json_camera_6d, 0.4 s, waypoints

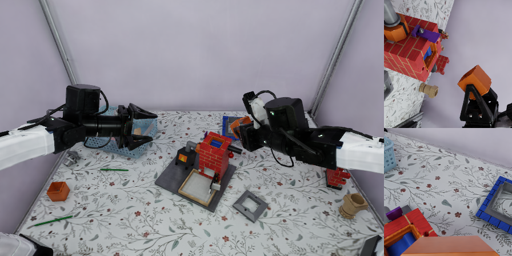R 154 1 667, -38 -18 91, 89 -32 31, 48. L -120 -1 643, 87 3 50, 24 -90 -37, 72. Camera 678, -1 -77 -64
{"right": {"position": [0.154, 0.001, 0.667], "rotation": [-0.234, -0.929, -0.285, 0.895, -0.321, 0.310], "gripper": 0.048}, "left": {"position": [-0.120, -0.001, 0.643], "rotation": [-0.437, -0.442, 0.784, 0.240, -0.897, -0.372], "gripper": 0.072}}

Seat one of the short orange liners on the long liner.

{"right": {"position": [0.113, -0.018, 0.631], "rotation": [0.006, -0.898, -0.439, 0.913, -0.174, 0.368], "gripper": 0.035}, "left": {"position": [-0.105, 0.011, 0.614], "rotation": [-0.405, -0.252, 0.879, 0.169, -0.965, -0.199], "gripper": 0.073}}
